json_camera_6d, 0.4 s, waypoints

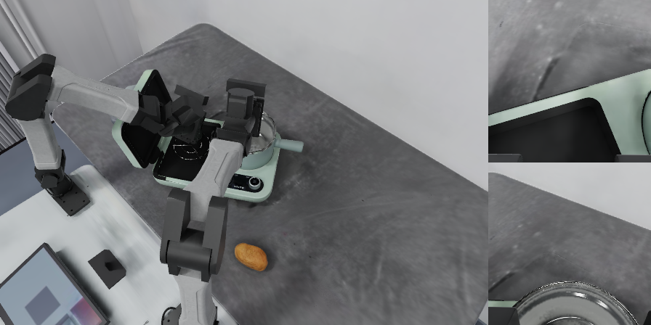R 11 -110 961, 18 -46 87, 98 18 -11, 27. L -145 -82 1067, 36 -15 92, 87 41 -27, 18. Camera 918, 0 -56 -83
{"right": {"position": [0.011, -0.110, 0.961], "rotation": [0.107, -0.872, -0.478, 0.977, 0.181, -0.111], "gripper": 0.027}, "left": {"position": [-0.145, -0.082, 1.067], "rotation": [0.339, -0.898, -0.280, 0.869, 0.413, -0.274], "gripper": 0.018}}

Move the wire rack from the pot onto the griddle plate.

{"right": {"position": [0.010, -0.108, 0.964], "rotation": [0.108, -0.874, -0.474, 0.977, 0.182, -0.112], "gripper": 0.000}, "left": {"position": [-0.145, -0.082, 1.067], "rotation": [0.345, -0.898, -0.274, 0.865, 0.417, -0.279], "gripper": 0.018}}
